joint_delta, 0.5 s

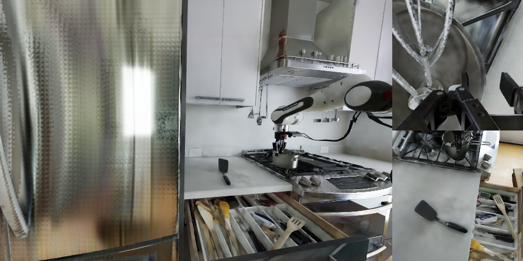R joints -20 16 6 -94 1 111 -27, 625 -163 138, 0 3 -100, -18 98 3, 42. Camera -57 720 380, 94 -34 -9, -33 -94 3

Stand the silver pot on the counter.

R504501498489483516508460
